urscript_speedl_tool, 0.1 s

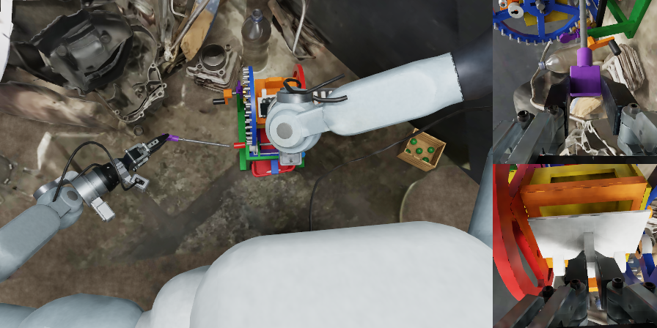R 74 889 353, -3 86 50, -100 0 -5, 8. L -209 975 284, 73 25 63, -28 96 -5, 26. Camera 1194, 0 98 22, 100 0 0

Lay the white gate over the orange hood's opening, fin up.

speedl(in_tool([-0.003, 0.003, 0.010, 0.00, 0.00, 0.00]), a=5) # right
rq_move(255) # right
speedl(in_tool([0.000, 0.000, 0.000, 0.00, 0.00, 0.00]), a=5) # left
rq_move(255) # left
